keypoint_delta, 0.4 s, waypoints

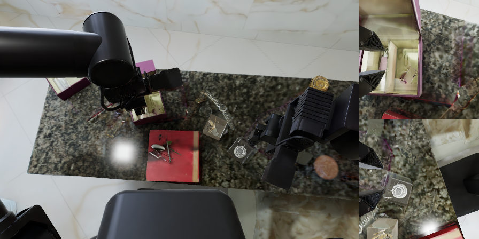R 230 635 117, 0 100 0, -91 0 41, 37. L -130 687 263, -7 98 20, 26 21 -94, 33. Camera 742, 0 96 29, 100 0 0

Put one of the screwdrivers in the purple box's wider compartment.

R500500500496500502504500498 L501473500499500506501501498
